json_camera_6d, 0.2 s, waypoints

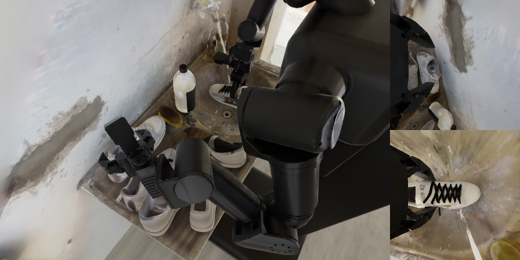R 215 -180 1162, 12 51 85, 55 -75 37, 82. L -223 40 704, -54 -22 81, 75 -56 34, 103. Camera 887, 0 -52 -85
{"right": {"position": [0.215, -0.180, 1.162], "rotation": [-0.826, -0.425, 0.370, 0.551, -0.747, 0.371], "gripper": 0.082}, "left": {"position": [-0.223, 0.040, 0.704], "rotation": [-0.380, -0.796, -0.471, 0.752, -0.562, 0.343], "gripper": 0.103}}

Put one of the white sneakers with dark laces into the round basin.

{"right": {"position": [0.217, -0.174, 1.174], "rotation": [-0.829, -0.423, 0.367, 0.547, -0.751, 0.370], "gripper": 0.047}, "left": {"position": [-0.223, 0.040, 0.704], "rotation": [-0.380, -0.796, -0.471, 0.752, -0.562, 0.343], "gripper": 0.103}}
